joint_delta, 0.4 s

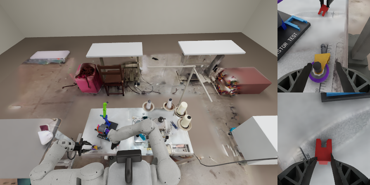R joints -4 -100 -29 -80 134 46 -38, 306 167 28, 5 9 -99, 88 -48 0, 25. L joints 50 -3 -10 -73 -46 -32 -64, 281 400 65, 12 -69 -71, -99 -16 -1, 45. Camera -71 -56 1216, 66 -2 -75, -5 -100 -2

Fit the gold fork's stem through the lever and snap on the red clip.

R500498500501501499498488 L501495501499506501505501
